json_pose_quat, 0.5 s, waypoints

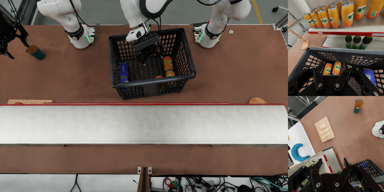R 441 -546 485, 24 -6 -97, -89 38 -24, 81. L 411 62 321, 56 37 -74, 31 -92 -23, 77. Camera 830 11 1019, -32 -1 -95, 0 100 -1
{"right": {"position": [0.441, -0.546, 0.485], "rotation": [0.083, -0.551, 0.825, -0.093], "gripper": 0.081}, "left": {"position": [0.411, 0.062, 0.321], "rotation": [0.164, -0.926, -0.110, -0.322], "gripper": 0.077}}

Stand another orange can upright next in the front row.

{"right": {"gripper": 0.080}, "left": {"position": [0.278, 0.139, 0.154], "rotation": [0.206, -0.977, -0.059, 0.025]}}
